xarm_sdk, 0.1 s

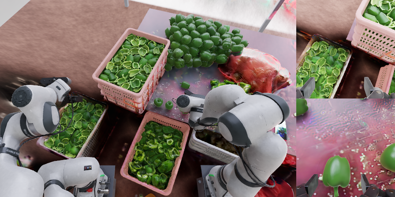R 444 -226 61, 30 -26 -92, -65 -76 1, 79. L 346 441 390, 45 -2 -89, 2 -100 3, 89. Camera -82 37 1186, 48 1 -88, 0 -100 -1
right.set_servo_cartesian([444.5, -226.0, 60.6, 179.6, -23.4, -40.0])
right.set_gripper_position(749)
left.set_servo_cartesian([346.4, 441.3, 390.3, 178.3, -26.6, 1.6])
left.set_gripper_position(844)

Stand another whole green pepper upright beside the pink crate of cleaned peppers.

right.set_servo_cartesian([461.2, -229.2, 21.1, 179.8, -23.1, -39.2])
right.set_gripper_position(755)
